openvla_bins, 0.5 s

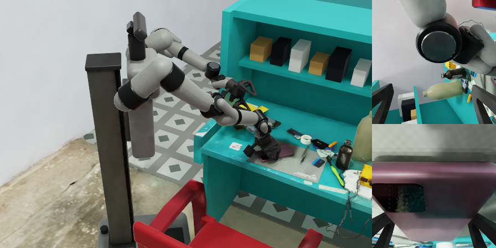R 385 133 1988, 39 67 63, -37 -52 77, 78. L 277 -93 1866, 65 61 -44, -17 69 71, 90. Base. Camera 1248, 0 -83 -56

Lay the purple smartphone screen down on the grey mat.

127 126 131 130 127 127 255 128 128 128 128 128 128 255 128 128 128
